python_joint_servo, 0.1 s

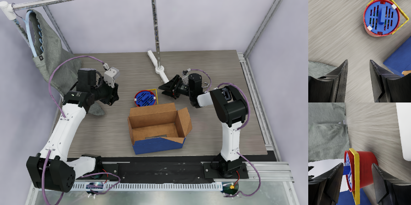R joints 19 120 57 43 -38 67, 420 -22 76, 50 82 -27, 1 -32 -95, 51. L joints -8 66 62 -39 21 19, 302 211 210, 62 -45 -65, -58 -81 0, 36. Camera -175 17 950, 51 1 -86, -1 -100 -2
right.servo_j([0.338, 2.099, 0.997, 0.748, -0.663, 1.177])
right.gripper.move(0.051)
left.servo_j([-0.135, 1.159, 1.079, -0.684, 0.358, 0.325])
left.gripper.move(0.036)

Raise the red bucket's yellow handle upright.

right.servo_j([0.387, 2.130, 1.013, 0.817, -0.604, 1.226])
